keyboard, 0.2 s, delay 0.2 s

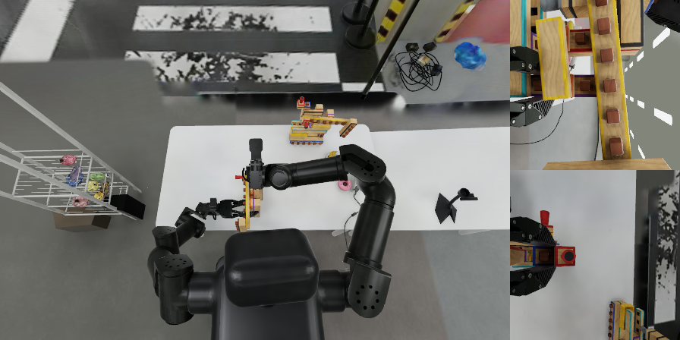R -3 1032 409, -2 89 45, 100 0 4, 31. L -2 1196 278, 100 0 2, 2 1 -100, 31. Camera 1337, -1 93 37, 100 1 0

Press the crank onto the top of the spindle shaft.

R> r2 x31 L> z13
